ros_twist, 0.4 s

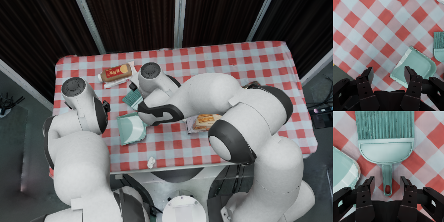R 477 103 64, 4 5 -100, 68 -73 -1, 44. L 367 309 178, 2 2 -100, 69 -72 0, 55. Camera 7 57 1192, 36 -2 -93, -7 -100 -1

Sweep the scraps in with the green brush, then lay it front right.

right_twist: {linear: {x: -0.001, y: 0.002, z: -0.001}, angular: {x: 0.00, y: 0.00, z: 0.00}}
right_gripper: {position: 0.044}
left_twist: {linear: {x: 0.000, y: -0.002, z: 0.000}, angular: {x: 0.00, y: 0.00, z: 0.00}}
left_gripper: {position: 0.055}
